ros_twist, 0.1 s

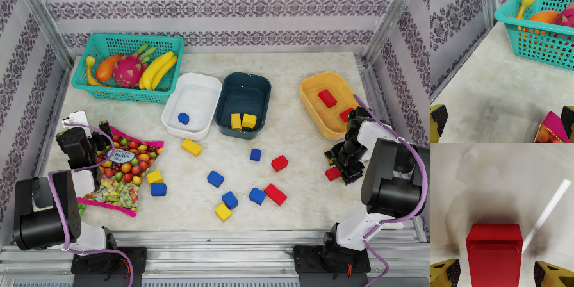R 261 -370 20, -1 0 -100, -91 -41 0, 57. L 368 409 109, 88 32 -36, 32 -95 -4, 93. Camera -167 2 953, 49 1 -87, 0 -100 -1

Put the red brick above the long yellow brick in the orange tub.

right_twist: {linear: {x: 0.000, y: 0.000, z: 0.000}, angular: {x: 0.00, y: 0.00, z: 0.00}}
right_gripper: {position: 0.054}
left_twist: {linear: {x: 0.000, y: 0.000, z: 0.000}, angular: {x: 0.00, y: 0.00, z: 0.00}}
left_gripper: {position: 0.093}
